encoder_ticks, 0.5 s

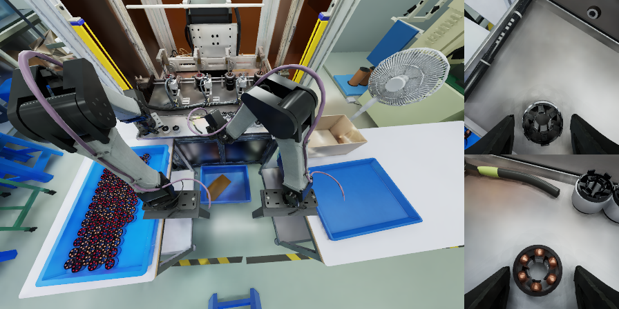R joints 46 120 54 22 18 16, 367 77 16, 70 28 -66, 38 -92 1, 52. L joints 20 103 48 -4 -9 -14, 360 395 39, 43 33 -84, 61 -80 -1, 44. Camera -87 0 565, 47 -1 -88, -2 -100 1
2571,3411,2662,2300,2253,2226,52,2279,3216,2598,2000,1944,1889,44

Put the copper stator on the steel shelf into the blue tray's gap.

2538,3250,2725,1998,2263,2315,52,2206,3120,2606,1902,1957,1906,52
